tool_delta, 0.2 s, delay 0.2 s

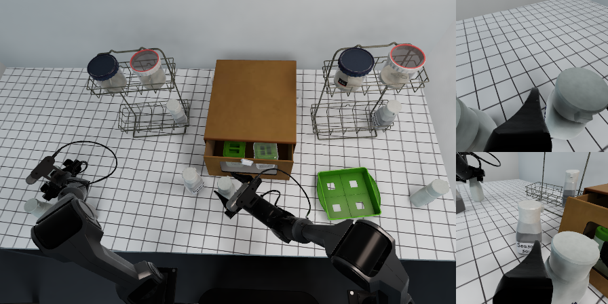R -77 806 300, -74 22 64, 65 0 76, 69. L -636 813 355, -73 52 45, 53 0 85, 69. Camera 915, -8 89 45, 100 9 0

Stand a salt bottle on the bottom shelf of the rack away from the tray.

R495500506500498500501 L503500506500502500501
